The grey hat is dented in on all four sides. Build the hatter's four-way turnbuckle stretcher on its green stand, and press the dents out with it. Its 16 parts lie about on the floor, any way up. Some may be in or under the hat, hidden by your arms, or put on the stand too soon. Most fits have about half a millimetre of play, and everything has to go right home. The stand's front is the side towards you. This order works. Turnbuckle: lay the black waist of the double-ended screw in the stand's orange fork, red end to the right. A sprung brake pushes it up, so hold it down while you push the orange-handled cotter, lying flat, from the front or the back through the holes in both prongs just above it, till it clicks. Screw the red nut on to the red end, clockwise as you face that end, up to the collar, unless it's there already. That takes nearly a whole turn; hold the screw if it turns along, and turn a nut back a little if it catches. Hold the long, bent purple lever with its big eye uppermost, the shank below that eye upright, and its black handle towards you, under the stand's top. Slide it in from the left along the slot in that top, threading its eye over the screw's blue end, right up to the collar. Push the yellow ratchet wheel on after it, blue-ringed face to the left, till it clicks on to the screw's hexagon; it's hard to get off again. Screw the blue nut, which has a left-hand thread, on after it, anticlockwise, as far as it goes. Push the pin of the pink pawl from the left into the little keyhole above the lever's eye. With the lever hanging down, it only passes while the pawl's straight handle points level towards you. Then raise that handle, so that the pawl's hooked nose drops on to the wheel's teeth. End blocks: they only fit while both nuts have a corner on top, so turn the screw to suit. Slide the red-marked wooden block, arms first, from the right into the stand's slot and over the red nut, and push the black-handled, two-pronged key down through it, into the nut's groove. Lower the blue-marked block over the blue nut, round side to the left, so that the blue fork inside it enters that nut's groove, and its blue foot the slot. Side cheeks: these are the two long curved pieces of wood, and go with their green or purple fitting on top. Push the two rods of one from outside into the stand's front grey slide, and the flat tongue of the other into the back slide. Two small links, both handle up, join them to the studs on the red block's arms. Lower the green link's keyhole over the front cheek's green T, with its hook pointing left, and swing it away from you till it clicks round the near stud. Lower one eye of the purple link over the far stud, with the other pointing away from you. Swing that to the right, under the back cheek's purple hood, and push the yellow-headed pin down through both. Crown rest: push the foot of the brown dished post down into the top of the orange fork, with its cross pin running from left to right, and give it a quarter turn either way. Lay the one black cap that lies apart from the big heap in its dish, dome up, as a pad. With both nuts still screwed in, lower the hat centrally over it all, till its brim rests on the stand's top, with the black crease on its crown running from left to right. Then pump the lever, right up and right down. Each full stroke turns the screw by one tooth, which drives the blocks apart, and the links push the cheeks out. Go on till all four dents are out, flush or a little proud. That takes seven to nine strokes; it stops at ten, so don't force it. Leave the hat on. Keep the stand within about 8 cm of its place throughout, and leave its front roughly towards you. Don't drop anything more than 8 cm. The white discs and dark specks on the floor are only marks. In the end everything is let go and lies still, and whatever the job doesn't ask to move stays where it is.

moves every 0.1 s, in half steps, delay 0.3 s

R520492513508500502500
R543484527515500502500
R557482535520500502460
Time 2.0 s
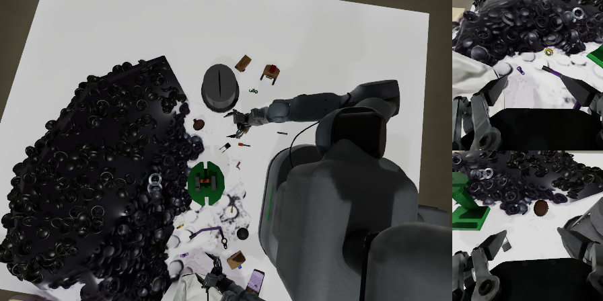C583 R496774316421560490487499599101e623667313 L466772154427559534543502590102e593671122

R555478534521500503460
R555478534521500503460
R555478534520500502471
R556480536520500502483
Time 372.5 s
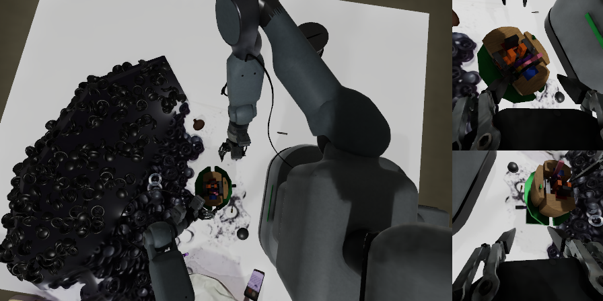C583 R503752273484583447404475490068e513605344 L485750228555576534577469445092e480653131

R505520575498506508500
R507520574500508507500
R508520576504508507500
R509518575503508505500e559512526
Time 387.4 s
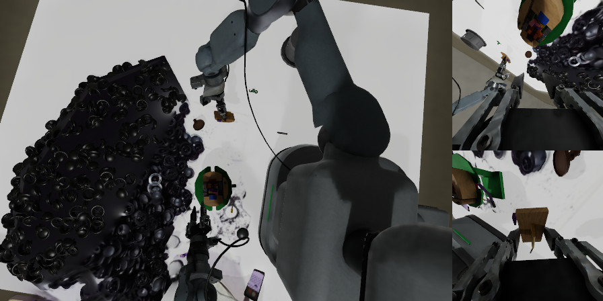C583 R497751321518587454486549586047e533610356 L473709228492568572423542452038e510626093

R482474431487514501490
R479472430488514503490e490486495
R481472429486512504490e483482492
R485474431487512501490
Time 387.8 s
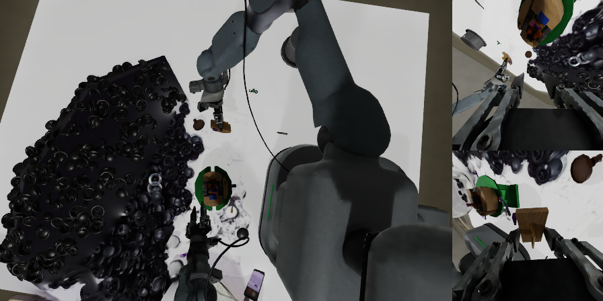C583 R493746308511582444494556582047e533608356 L473709228492568572423542452038e510626093

R486476433487514501490
R482472431488512503490
R483472428487512501490e490492495
R482472426485514502490e486492492
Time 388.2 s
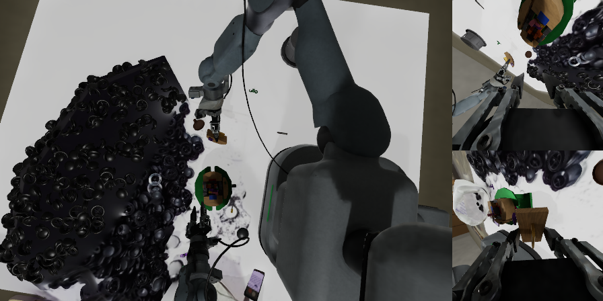C583 R489741295503577436502564577047e532606355 L473709228492568572423542452038e510626093

R485474431488514503490
R488474432487514501490
R485470427485512502490
R484472430487512501490
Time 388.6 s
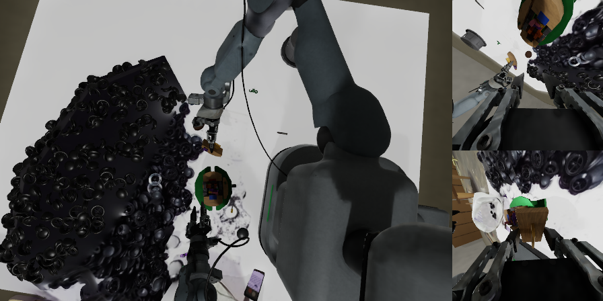C583 R484736281494571430509571570047e531605355 L473709228492568572423542452038e510626093

R486472429487514501490
R485472427485514502490
R487472428485512502490
R487472428487512501490
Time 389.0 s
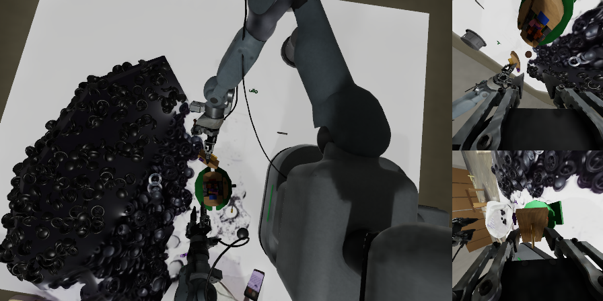C583 R481731270487565425514576563047e531606355 L473709228492568572423542452038e510626093

R487472428487514501490
R488472429487512501490e500528500
R497482454491506501490e504524502
R493482462492506503490
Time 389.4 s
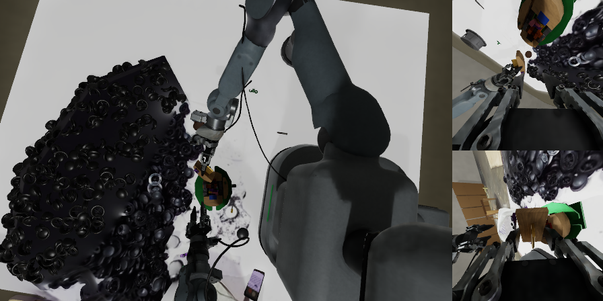C583 R476725255476556421520583553047e530609355 L473709228492568572423542452038e510626093

R490484461493510500490
R494482457493508500490
R497486466494504502490
R498488471494502502490e504520502
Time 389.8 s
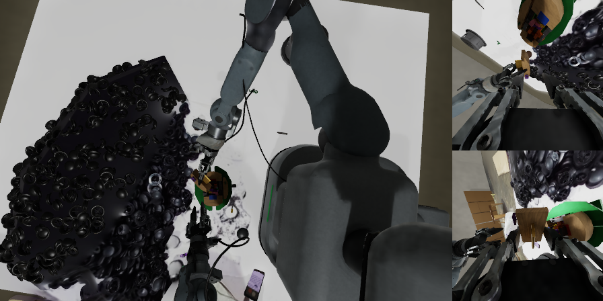C583 R474722247469551420522586546047e529613355 L473709228492568572423542452038e510626093

R497490476496504500490e509522504
R497492481
R498490482496502500490
R497490481
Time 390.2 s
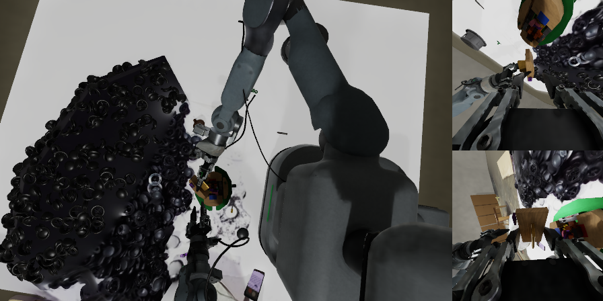C583 R472720241466548419523588542047e528616354 L473709228492568572423542452038e510626093

R498492482496502500490
R497490481496504500490e506516501
R500494486e509516504
R502494492
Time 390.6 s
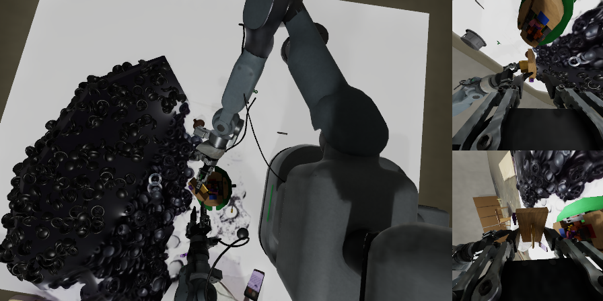C583 R472719239464546419524588540047e529618355 L473709228492568572423542452038e510626093

R501496494
R501496494
R501498494
R501498494
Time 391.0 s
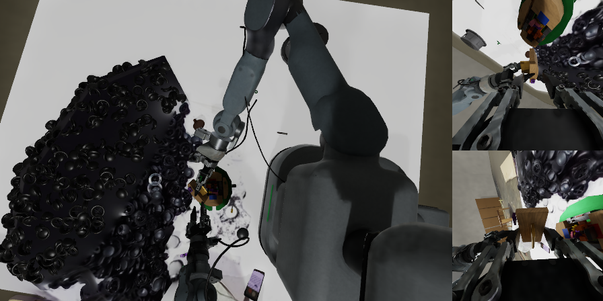C583 R471718237463545419524589539047e529620355 L473709228492568572423542452038e509626094

R501498494
R501496494
R501496494
R501498497
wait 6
L496512509
L495522518
L498520511
L496516509
L496514512
L499514513497500499500
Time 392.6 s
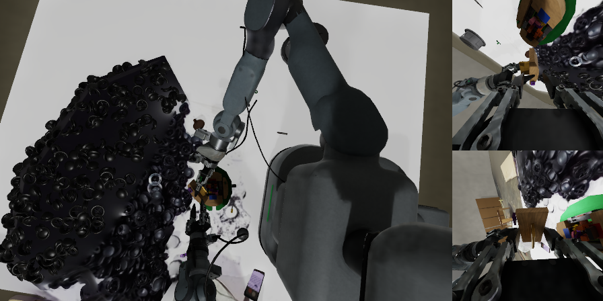C583 R471718237463545419524589538047e529620355 L472711231492568573423542452038e507628095

L498514508
L501510509
L500512507
L499510510
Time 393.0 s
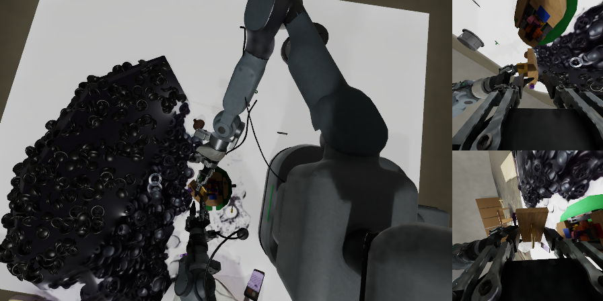C583 R471718237463545419524589538047e529620355 L471714233491569572423541451038e504630097

L500510507
L500504504500498500461
L500502500500500500461
L506500501502500499474
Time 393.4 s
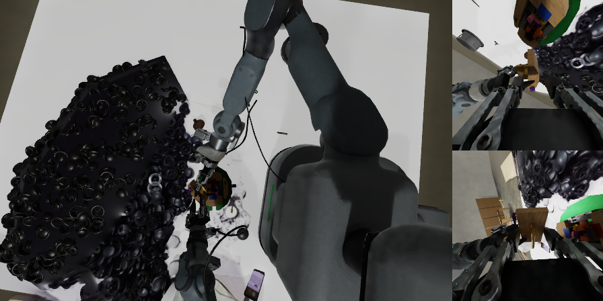C583 R471718237463545419524589538047e529620355 L471716235492569572423541451038e502631099

L502500499500500500478
L502500499500500500478
L502500499500500500478
hold
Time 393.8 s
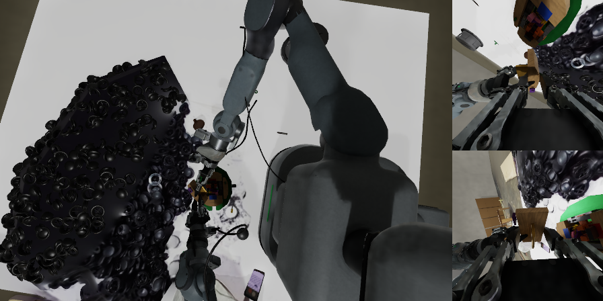C583 R471718237463545419524589539047e529620355 L471716235491569572423541451022e502632099

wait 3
R499498498500500500514
R500498500500500500509
R500500500500500500507
hold
R498502501
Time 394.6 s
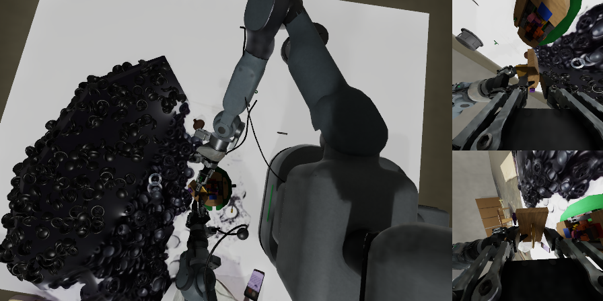C583 R472718237463545419524589538051e530620355 L471716235491569572423541451022e502632099

R499502503
R505494518
R509488530
R510488531
R507494519
R505496516
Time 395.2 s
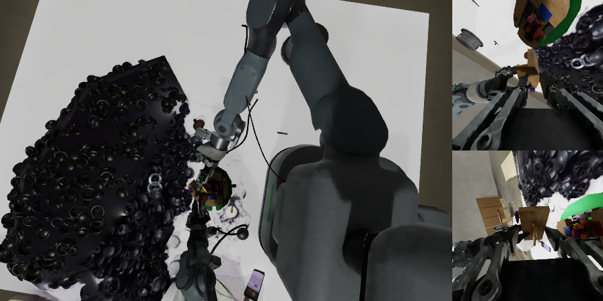C583 R473716238463545418524589538055e531619356 L471716235491569572423541451022e502632099

R505496516e530500510
R505496518e530502510
R504498514
R503498512
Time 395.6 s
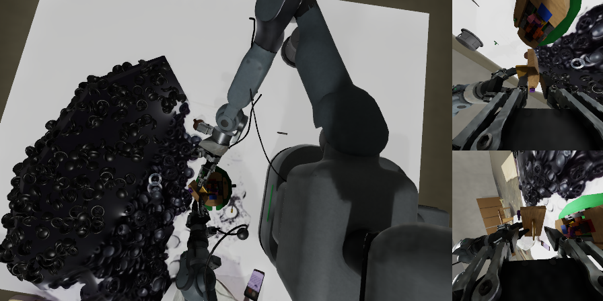C583 R474714242463544418524589538055e537617358 L471716235491569572423541451022e502632099

R504498514
R505498516
R504502510
R502504506
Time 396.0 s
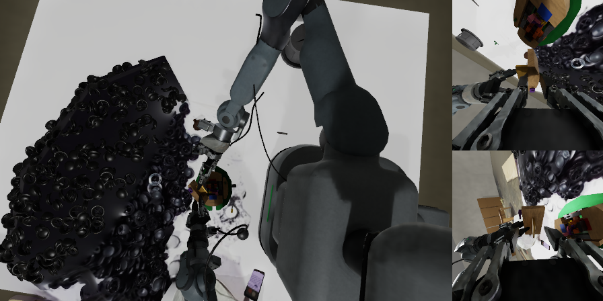C583 R475713244463544418524590538055e541617359 L471716235491569572423541451022e502632099

R500504504
R500504504
R500504504
R500506504
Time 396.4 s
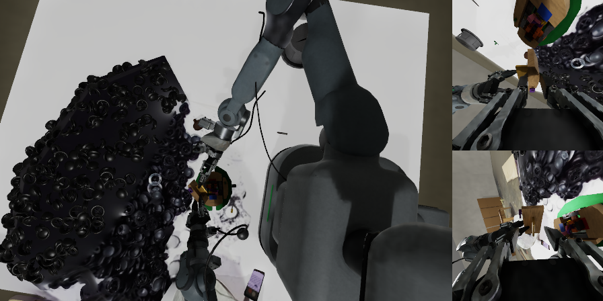C583 R476712245463544418524589538055e543616360 L471716235491569572423541451022e502632099

R500506504
R499504503
R499504503
R499504503
R499502503
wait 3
R503520501513492501500 L487524501494510506490
R507538500527482505500 L475548502489520512490
R506540498532480506500 L462564496485522514490
R506540498531480504500 L461566494485522517490
R510538494528478503500 L459566495485522517490
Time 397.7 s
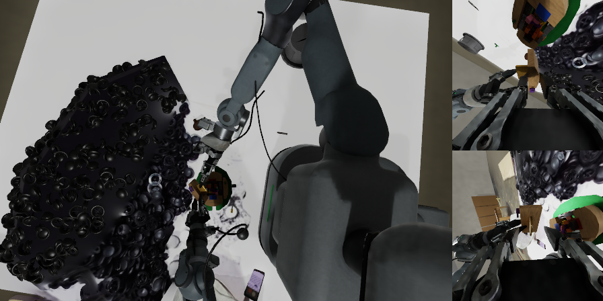C583 R477716246466550420522586545055e541616359 L470719236493570571419538455022e499633101

R510540494529478505500 L464568495485522514490
R510540496529480505500e459502483 L461568494486520516490
R511540495529480505500e457506480 L461568494485522517490
R512540493529480505500 L462566496485522517490
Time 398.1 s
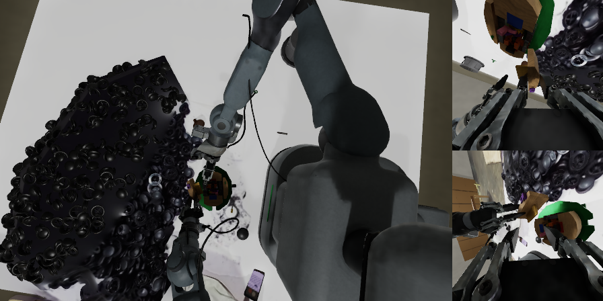C583 R478725246476567430510574567055e532614356 L464731236497576565409524467022e491635108

R511536491528480503500 L462562496485520514490
R506520494517486501500 L475542494491512508490
R504516495514488503500 L478534495492510510490
R504524500517490504500 L482538495490514511490
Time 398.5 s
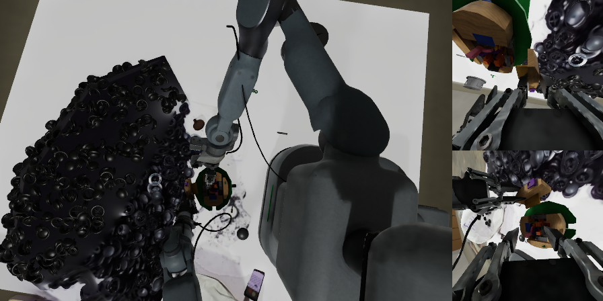C583 R480734246482581444497557582055e523614352 L457744236498582557402510481022e483637117

R505522497515490502500 L485538498491514508490
R507518496513490501500 L484530494493510507490
R505516497510492501500e481510486 L497518495496504505490
R504516500510494501500e485512488 L510510496
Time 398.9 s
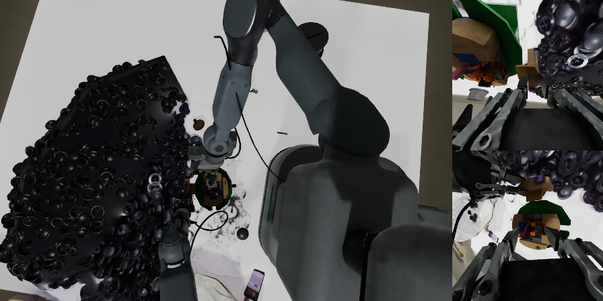C583 R481738246485587453489546588055e515613347 L454751236498585553400503491022e479638122

R503514498508494502500 L516506499
R502510496508494502500 L518506498
R502512496507494500500 L515506498
R502512496507494500500 L515506498498502501490
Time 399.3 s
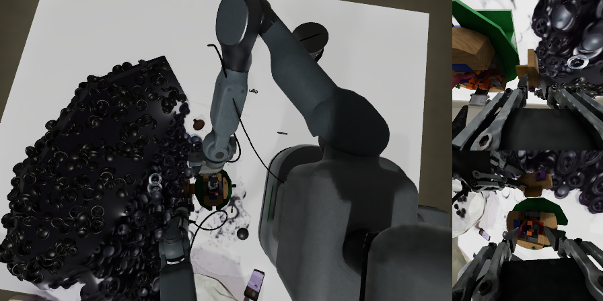C583 R482742246487590459484539591055e510615344 L454754236497586551400500494022e478639125

R502512499508496502500 L515506498
R502506499 L510504496
R502502496 L505504497
R503500498 L500504496
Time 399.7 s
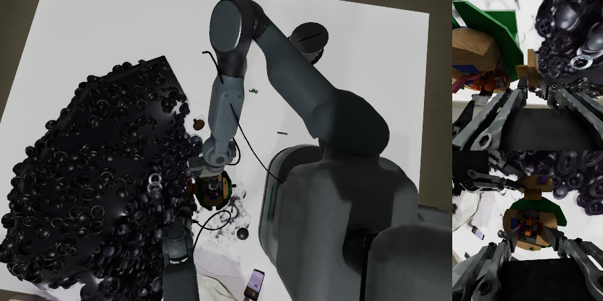C583 R482744246487592464480533592055e507615341 L456754236497586551400500494022e478639124

R503500498 L501504497
R503500498 L501504497
R503500498 L501504497
R503500498 L501504497
L501504497
L501504497
hold
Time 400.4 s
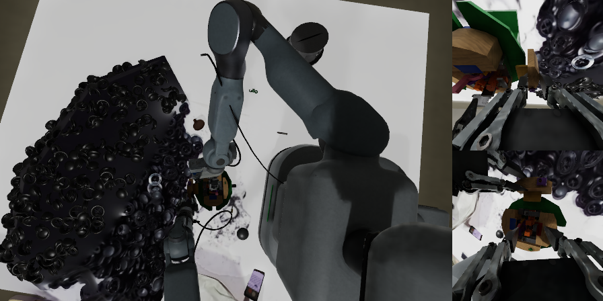C583 R482744246487593465479532592055e506615340 L457754236497586550400500494022e478639124

hold
hold
hold
L506500498
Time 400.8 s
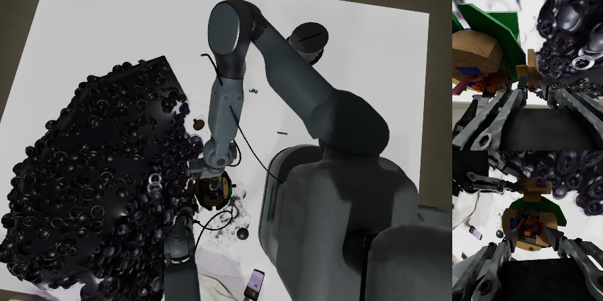C583 R483744246487593465479532592055e506615340 L457755236497586550400499495022e478639124

L512500500
L519500500
L520500502
L520498502
L524500501
L523500502
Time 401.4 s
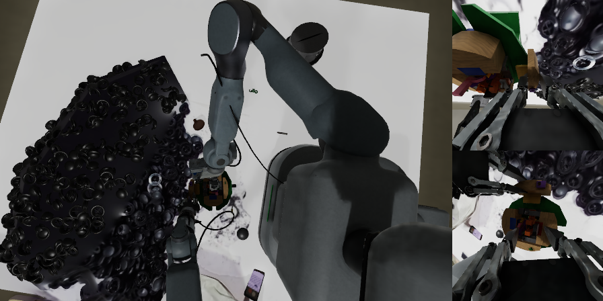C583 R483744246487593465479532592055e506615340 L459755236496586550400499494022e479640124

L511500498
L506500498
L504500500
L504500500
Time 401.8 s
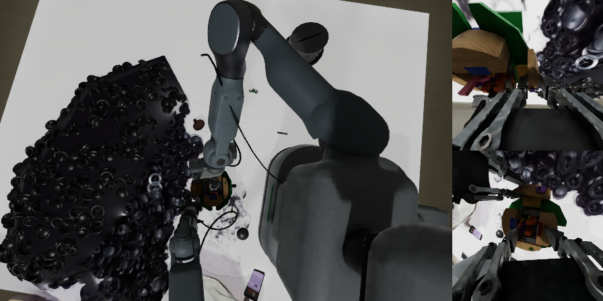C583 R483744246487593465479532592055e506615340 L461755236496586550400499495022e479640123

L504500500
L504500500
L504500500
L504500500
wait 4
L502500499
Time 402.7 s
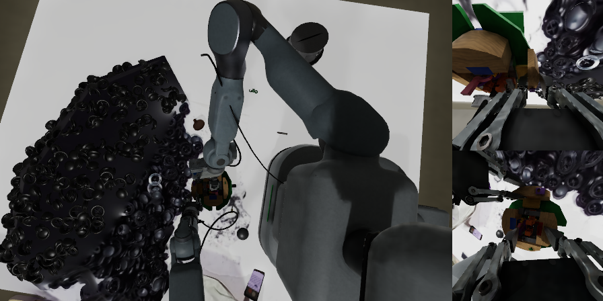C583 R483744246487593465479532592055e506615340 L462755236497586550400499495022e479640123

L503500498499502498490
L506500498
L504500500
L507500500
L510500501
L507500500
L506500501
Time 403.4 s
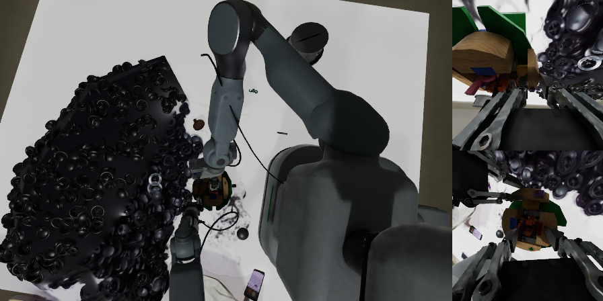C583 R483744246487593465479532592055e506615340 L463755236498587550400500495022e479640123

L506502501
L506502501
L506502501
L506500501
L504500500
L502500499
hold
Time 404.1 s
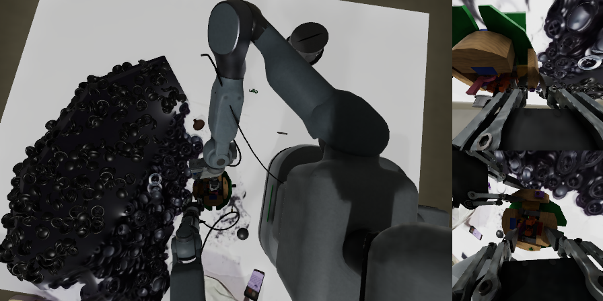C583 R483744246487593465479532592055e506615340 L464755236497587550400500495022e479640123

hold
L507500500
L514500500
L512500500
L509500499
L509500499
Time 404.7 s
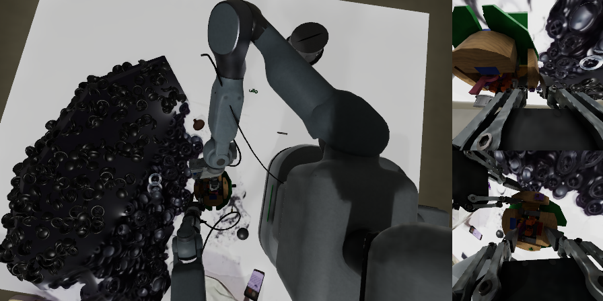C583 R483744246487593465479532592055e506615340 L465755236498587550400500495022e479640123

L510500501
L514500500
L512500500
L509500499
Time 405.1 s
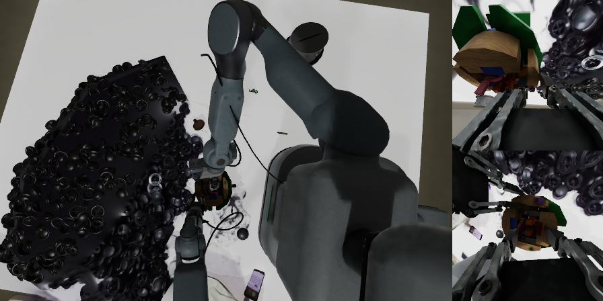C583 R483744246487593465479532592055e506615340 L467755236498587550400500495022e480640122

L507500500
L504500500e493492504
L504502500e493492504
L504502500
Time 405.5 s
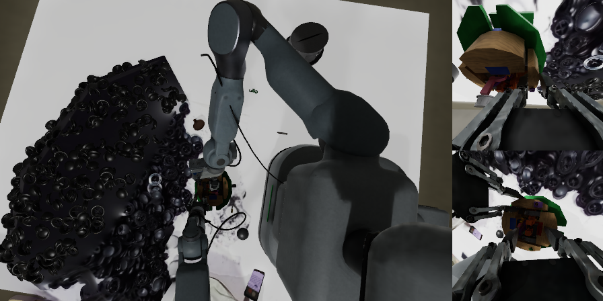C583 R483744246487593465479532592055e506615340 L469755236497587550400500495022e480640122

L504500500
L504500500
L504502500
L504502500
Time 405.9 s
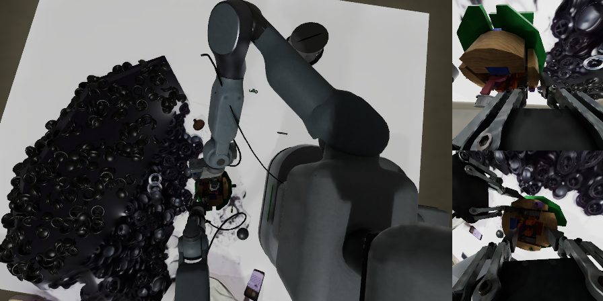C583 R483744246487593465479532592055e506615340 L469755236497587550400499495022e480640123

L504500500
L504500500
L504502500
L504502500
L504500500
L504500500499498498514
L504502500499498498508
L506500501500500500506
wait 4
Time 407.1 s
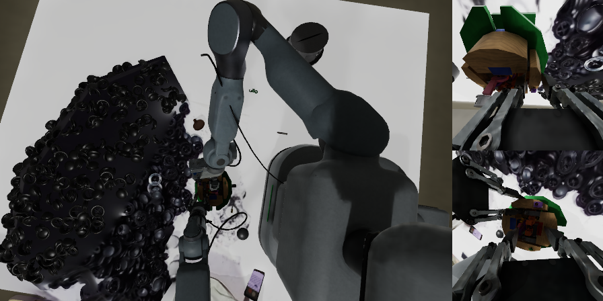C583 R483744246487593465479532592055e507615340 L470755236497587549400500494030e480640123

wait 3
R509504525498504501500
R518508550499510503500
R527512566501514502500
R530508562499512503500
R530508562498512501500e575504547
R531510563500512500500e577506543
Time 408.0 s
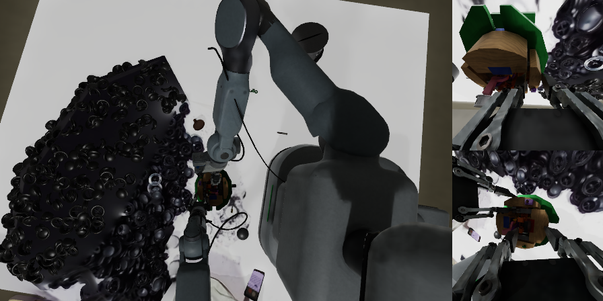C583 R484745252484592466483532593055e512615345 L470755236497587550400500495030e480640123

R531512561501510502474
R533512560499508503474
R533512560501510502483
R528512563501510502500
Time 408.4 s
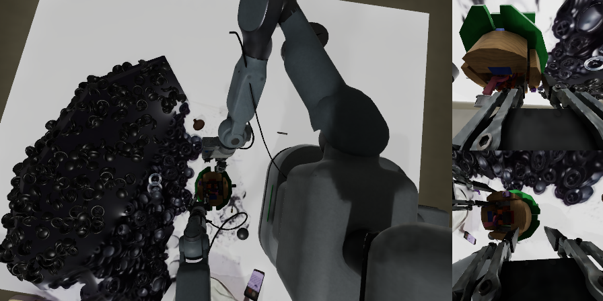C583 R489747266479592467490531594051e526615353 L470755236497587550400500495030e480640123

R522516562501510502500e571502522
R518522566503510501500e568506518
R514526567503510501500
R510528567504510502500
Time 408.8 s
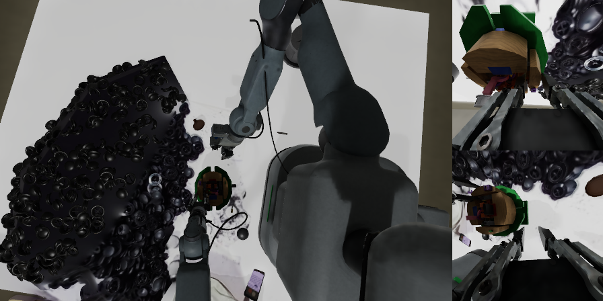C583 R495750278475592469495531595030e539615358 L470755236497587550400500495030e480640123

R512530568504508502500
R515530569504508502500
R516530570506508501500
R519530568504508500500
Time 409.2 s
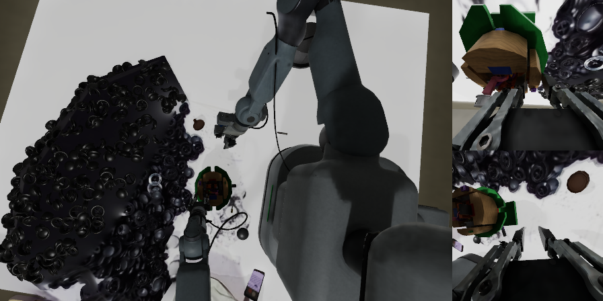C583 R498754291472592473501529596030e550615361 L470755236497587550400500495030e480640123

R523526566504508500500e543504504
R525526569506506501500e544504503
R526524567506506501500
R526522567506506501500
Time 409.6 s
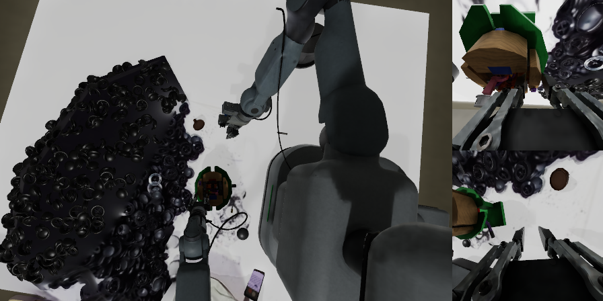C583 R501760304469592477505526596030e557615362 L470755236497587550400500495030e480640123

R532522565504506500500
R536522567506506498500
R537520566506504498500
R538520564504504500500
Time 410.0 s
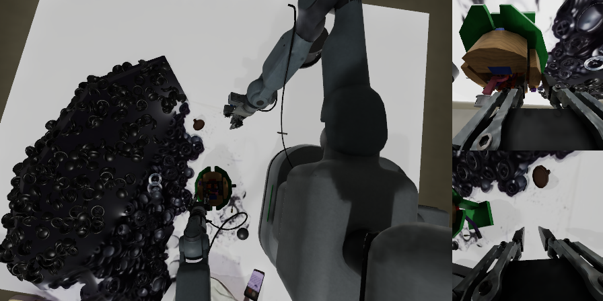C583 R505764316467593481508523597030e564616362 L470755236497587550400500495030e480640123

R541518564504504500500
R542518563506504498500
R542516563506504498500
R543514560506504498500
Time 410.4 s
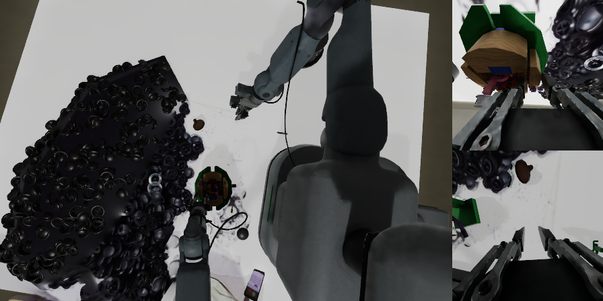C583 R512767329467593485511520597030e569615362 L470755236497587550400500495030e480640123

R546514561506504498500
R545516559505502497500
R542520563507502496500
R537522566508504497500
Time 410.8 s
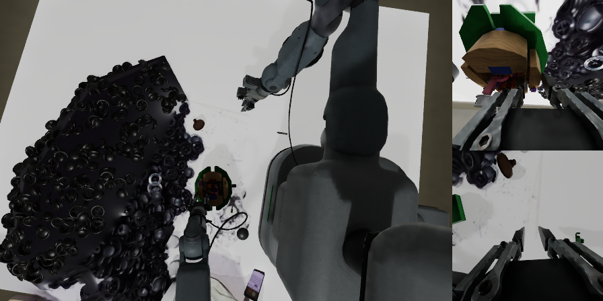C583 R520770340467594490514516598030e573614362 L470755236497587550400500495030e480640123

R538526564508502497500
R538526564508500495500
R538526564508502495500e493512500
R536522560508502495500e496514500
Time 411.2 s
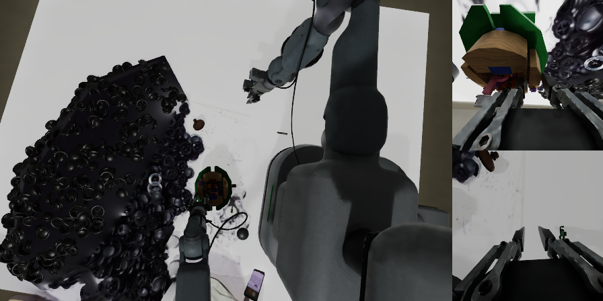C583 R527774352468594494516511598030e574615362 L470755236497587550400500495030e480640123

R525514539505500497500
R518510531503500498500
R522512531504500495500
R526512533504500495500
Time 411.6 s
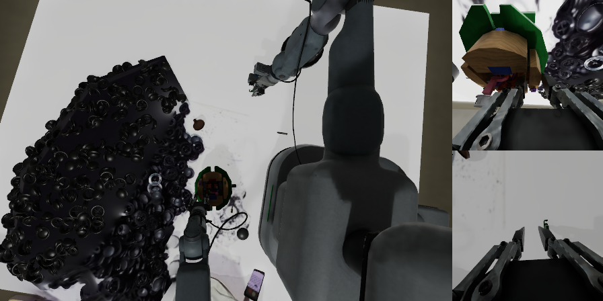C583 R534778363471596500517505598030e571617362 L470755236497587550400500495030e480640123

R519508526503500498500
R512504516
R509508511
R506512510502500499500
